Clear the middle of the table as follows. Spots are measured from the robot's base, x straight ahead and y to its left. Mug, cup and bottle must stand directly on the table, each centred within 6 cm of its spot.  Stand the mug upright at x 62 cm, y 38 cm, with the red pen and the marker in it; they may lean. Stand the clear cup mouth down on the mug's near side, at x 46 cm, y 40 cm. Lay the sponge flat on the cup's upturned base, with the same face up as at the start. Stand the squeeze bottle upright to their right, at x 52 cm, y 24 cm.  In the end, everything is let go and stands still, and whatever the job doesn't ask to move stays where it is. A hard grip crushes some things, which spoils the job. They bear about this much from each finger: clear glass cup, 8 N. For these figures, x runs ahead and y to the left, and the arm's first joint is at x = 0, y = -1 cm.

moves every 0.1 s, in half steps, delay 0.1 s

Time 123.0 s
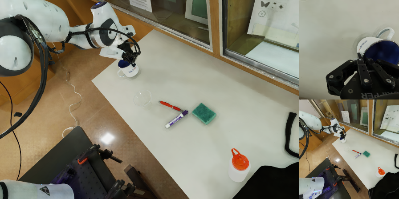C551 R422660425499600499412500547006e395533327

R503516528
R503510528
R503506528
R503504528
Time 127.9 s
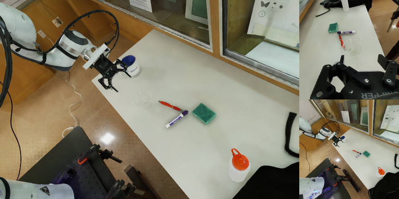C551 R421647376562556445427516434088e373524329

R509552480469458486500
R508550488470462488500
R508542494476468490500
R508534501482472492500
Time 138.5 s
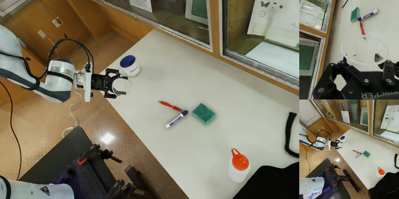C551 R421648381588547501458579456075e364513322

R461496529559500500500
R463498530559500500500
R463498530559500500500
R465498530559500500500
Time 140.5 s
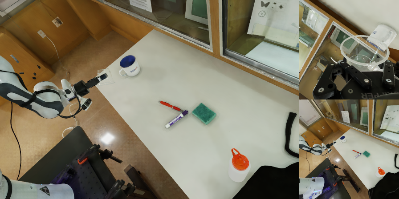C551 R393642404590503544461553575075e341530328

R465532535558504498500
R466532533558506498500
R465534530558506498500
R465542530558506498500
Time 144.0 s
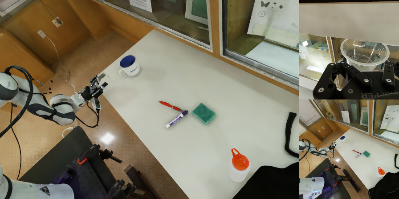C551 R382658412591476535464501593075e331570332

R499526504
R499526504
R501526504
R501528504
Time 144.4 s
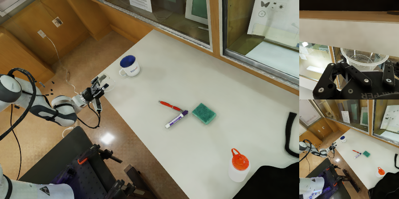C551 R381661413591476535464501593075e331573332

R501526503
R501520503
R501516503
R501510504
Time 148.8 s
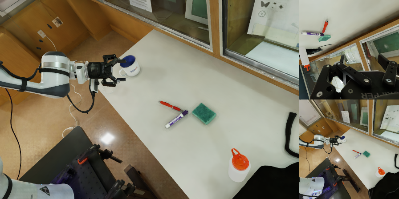C551 R433631387592540504508471595088e333517317

R561500432508516532500
R560500433508516534500e544460487
R561500436508516534500e544464489
R559498435508516534500
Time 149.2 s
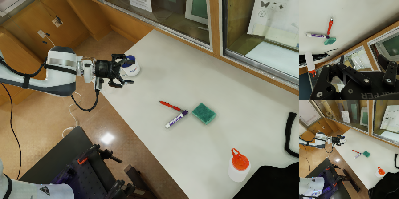C551 R444631380586552500519469593088e339514318

R557502437506514532500
R557504437508514532500e567460488
R557504437508516534500e573458484
R556502439510516535500
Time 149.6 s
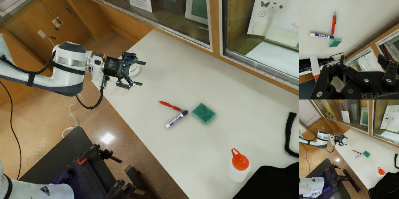C551 R455631373578562496529469591088e347512318

R554502440510514535500
R553502442510514535500
R549504442510514535500
R547506448511514535500
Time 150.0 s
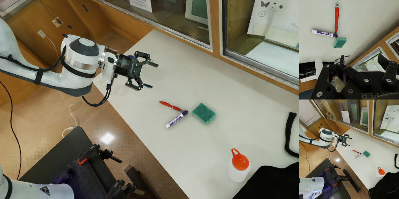C551 R466632365569572492540471587088e359508317

R547504454511514535500
R548504457512514533500
R549504459512514533500
R549508459513514532500
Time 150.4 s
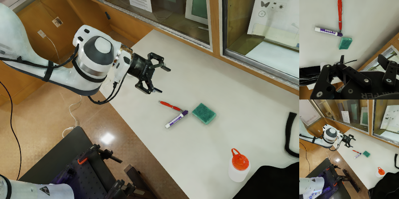C551 R476634359556582491550475583088e375504312

R549512459513514532500
R549518461511514531500
R547524461510514533500
R544532462508514532500
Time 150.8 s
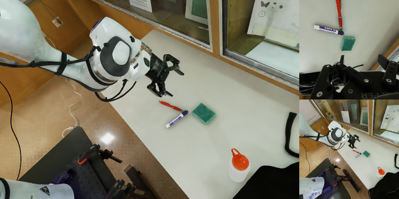C551 R486637353543590494559477577088e390503306

R540538461506516534500
R535548465504516533500
R533562469504516533500
R527576475504514533500
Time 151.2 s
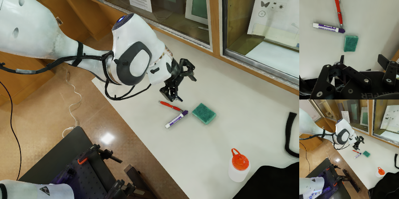C551 R494642348528596496568483572088e403506300

R523588480505514531500
R520592484503514530500
R520594485503514530500
R516598489503512528500
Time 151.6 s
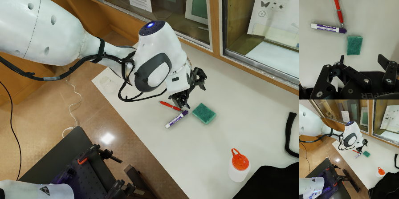C551 R498653344515599498574490567088e414513298

R513598492502512526500
R509592492501510522500
R504582495500508519500
R501568498501506517500
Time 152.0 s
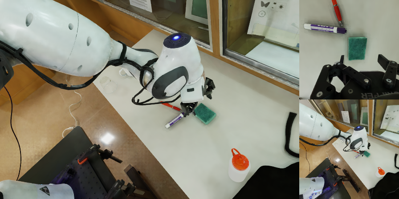C551 R501665342506600500577495563088e422522297

R496556499499504515500
R492546499499504510500
R490538499497502509500
R485534499497502508500
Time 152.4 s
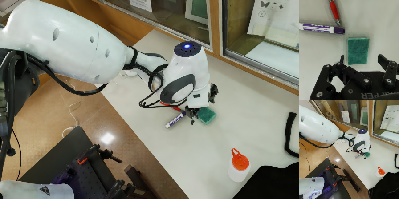C551 R503671343503600501578497562088e425527297

R486532498497502508500
R487532496497502508500
R487532496497502508500
R489528496498502506500
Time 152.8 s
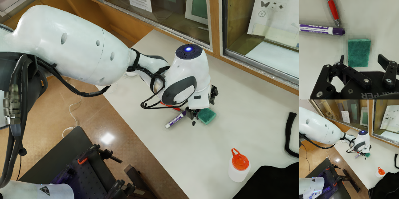C551 R502674343503600501578497562088e426530298

R489522496498502506500
R489518496498502506500
R489514496498502506500
R487512496498502506500
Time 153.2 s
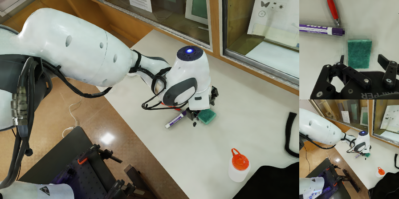C551 R503675343502600501578498562088e427531298

R487512496498502506500
R487512494498502506500
R491508495
R495504496
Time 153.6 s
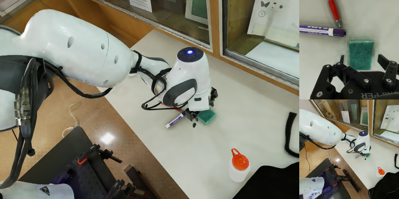C551 R501676342501600500579499562088e427531298

hold
hold
hold
hold
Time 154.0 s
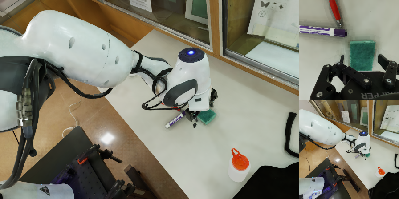C551 R501677342500600500579500562088e427532298

hold
R499498502500500500460
R499498504500500500460
R498498506500500500460
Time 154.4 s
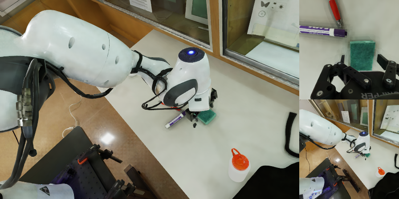C551 R501676342500600500579500562075e427532298

R498498506500502500460
R499498504500502500460
R499500502498502499460
R497500501498500499460
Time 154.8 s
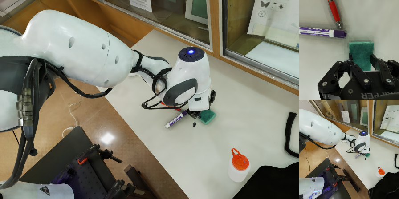C551 R501676343500600500579500562049e427532299

R498500499498500499460
R497470501498500499460
R495442503
R480416510498494499490
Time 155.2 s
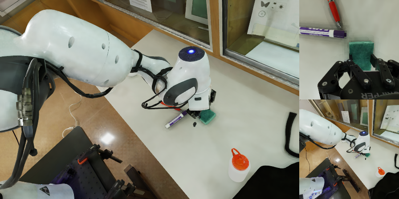C551 R501675343499600500579500562049e426530298

R461398517498488499490
R439408520498480499490
R422424519498476499490
R410440517496472499490
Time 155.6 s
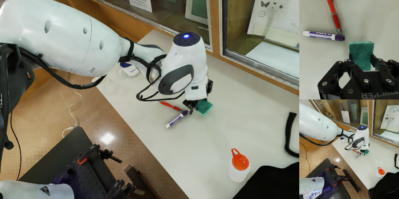C551 R497663349499600502575499567049e422523298

R404450517494470498490
R401452518495466496490
R421458510497472497490
R423458510497472495490
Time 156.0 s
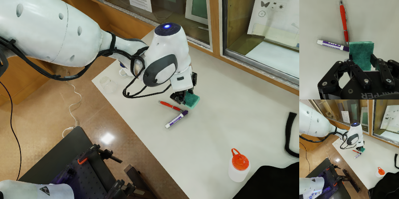C551 R485658356498600501564501577049e417517299

R424458513497470495490
R418458517497468495490
R430464515500474494490
R425464515500472494490
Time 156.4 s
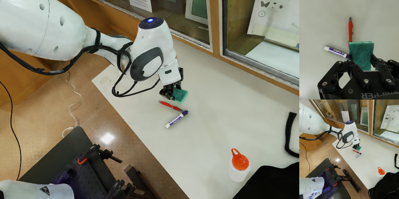C551 R474654361497600500554501584049e412512299

R423466517500470494490
R417464521500468494490
R432468515500474494490
R431470517501472492490
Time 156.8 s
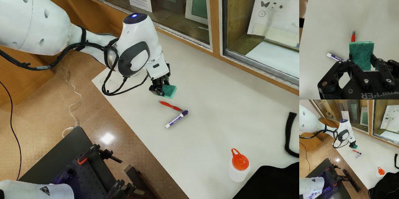C551 R463651366497600500542501591049e408508299

R427472518501470492490
R418472524501468492490
R433476518500474494490
R430476519503472492490
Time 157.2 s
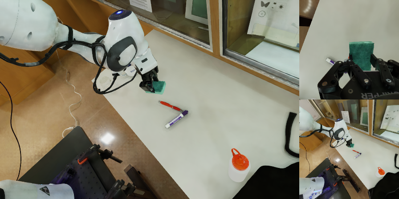C551 R452648372497600499530502596049e403506300

R430478521502470494490
R423478523502468494490
R436480517503474492490
R433480518501472492490
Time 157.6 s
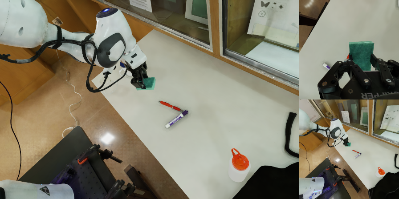C551 R442647378497600499517501599049e400504301

R430480521501470492490
R422480527503468492490
R435482519502472494490
R433484518502472494490
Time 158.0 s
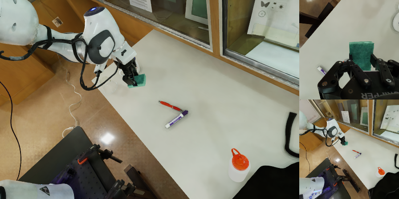C551 R431645384497600500503501600049e396503303

R432486520500470494490
R425486524500468494490
R436486517500472494490
R434488520500472494490
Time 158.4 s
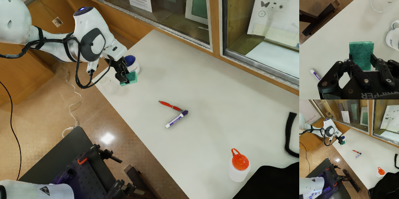C551 R420645389497600500490500599049e393503304

R434488522500470494490
R428488527500468494490
R440490522500474494490
R439492526500472494490
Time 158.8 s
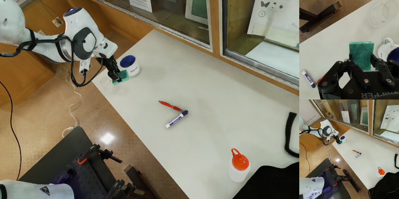C551 R408644394498600500477499597049e390503306

R437496530500470494490
R429498536497468495490
R443502532497474495490
R440506535499472496490
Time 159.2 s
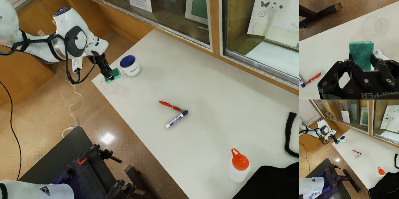C551 R398643399498600500464499593049e387503308

R439510539499470496490
R431512543499468496490
R442512536499472496490
R444514536499474496490
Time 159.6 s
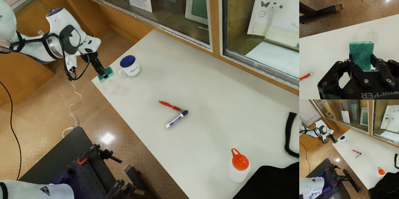C551 R387643405498600500452499588049e385505311

R448516536499474496490
R466514527499480496490
R472528522499484496490
R479538518499486496490
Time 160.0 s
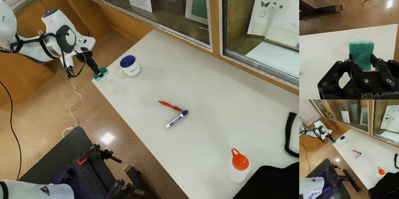C551 R380645409498600500444499583049e383508315

R482542517499486496490
R487534515500488494490
R494532513502492494490
R501530511502494494490
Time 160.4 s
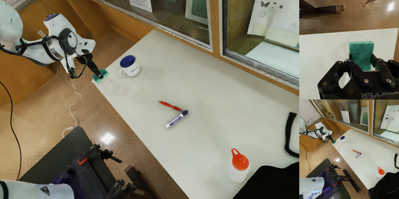C551 R377649410498600499440500580049e383511317

R504528508502496494490
R506528508504496495490
R506528508504496493490
R503526509504496493490
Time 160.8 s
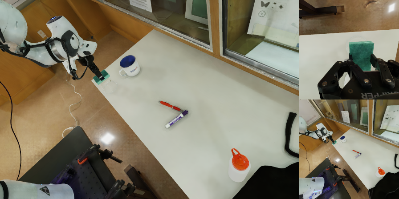C551 R377653409498600497440501580049e383513319

R503526511506496494490
R502522513506496494490
R503516511506496494490
R503512511506498494490
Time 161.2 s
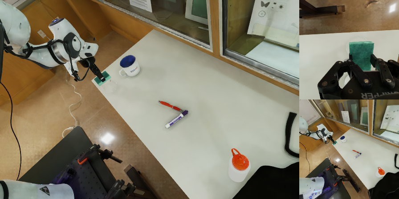C551 R377655409498600497440501580049e383515320

R503508511506498494490
R503506511506498494490
R503506511506498494490
R501506509506498496490
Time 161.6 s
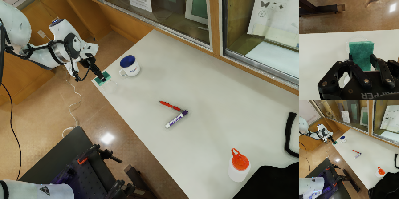C551 R377655410499600498439501579049e383515321

R501506504
hold
hold
hold
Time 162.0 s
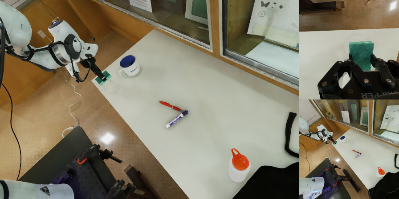C551 R377656411501600500438500579049e382515321

R499498496
R499498496
R499498496
R499498496
R499498496
R499498496
R499496497
R501496498
R501496498
R501496498
R501496498500500500527
R501496498500500500527
R501496498500500500527
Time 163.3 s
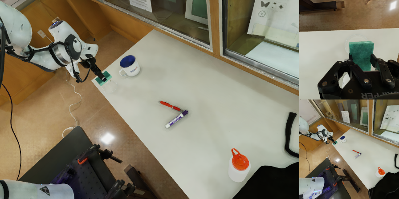C551 R377656411500600500438500579055e382515321

R501496498500500500521
R501468496500500500511
R503440497
R517426487496490501500
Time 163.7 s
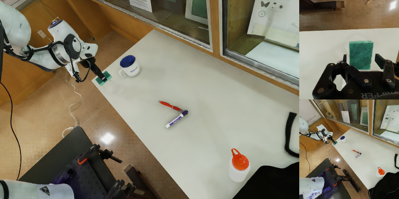C551 R378654412501600501438500579076e383513319

R532420473491480501500
R548440457487468502500
R559462450486462504500
R560484446484458503500
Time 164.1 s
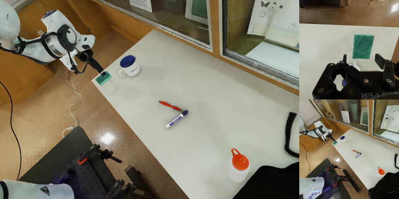C551 R385644409503600499429502571076e384508314

R558496445484456505500
R557500449484454505500
R556500451484452503500
R559500454487452502500
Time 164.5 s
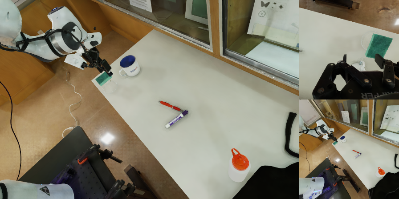C551 R395644402503600494416505554076e389507311

R561500455487452502500
R561502455485452501500
R562504453485452501500
R561506455485452501500
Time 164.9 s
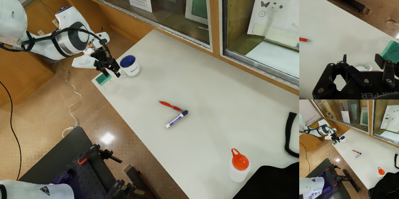C551 R405645396505599490406508533076e392507309

R561506457485452501500
R561508457487454502500
R562510459487454502500
R563514457487454502500
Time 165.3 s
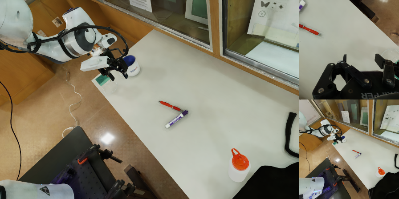C551 R415646389508599486401510511076e396507307

R564516458485452501500
R566520461485452501500
R565522463485452501500
R565526463485454501500
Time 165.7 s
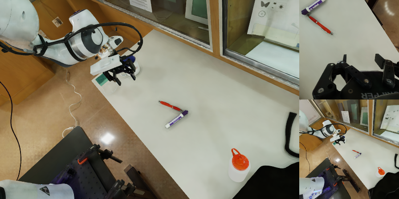C551 R425648383512598483401510488076e399507305

R566530465484454503500
R566534465486454504500
R568536468486454504500
R567538469487454502500
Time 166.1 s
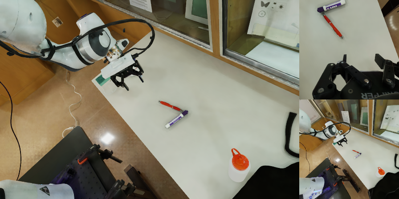C551 R435651376517597480407509465076e402508304

R566540473489454503500
R563544475489452503500
R564546479491452503500
R564548479491452503500
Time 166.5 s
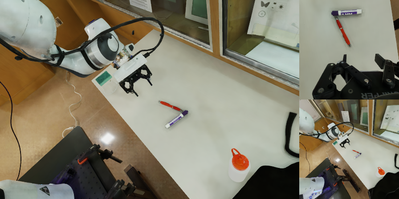C551 R445655370522595478417507445076e405510303

R564550479492454506500
R563552481492454506500
R563556481492456504500
R547544492495468503500
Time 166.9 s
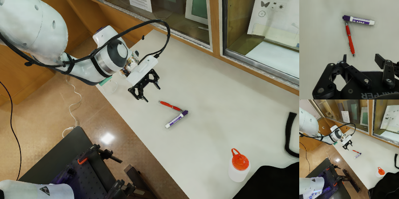C551 R454660364526594478431503428076e409512303

R535550501497474503500
R527552507497480503500
R528554511499482504500
R525548514499486502500
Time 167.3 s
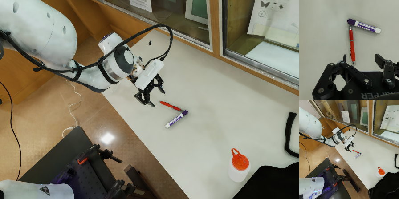C551 R457665361528594479438500421076e411515303

R522546518499490502500
R519544519502492501500
R516542520502494501500
R516540520
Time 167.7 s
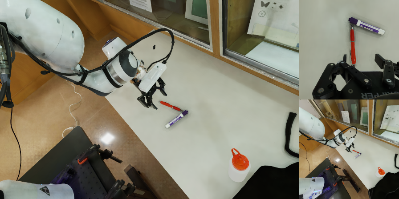C551 R458669361528594479441500419076e413518304

R515540520
R514538521
R514538521
R514534521
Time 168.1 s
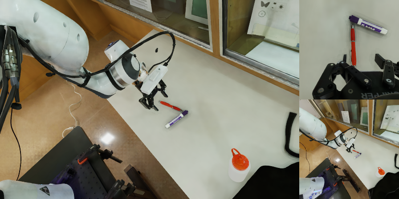C551 R458672361527594480441499419076e414520305

R514528521
R514522521
R514520521
R512518521
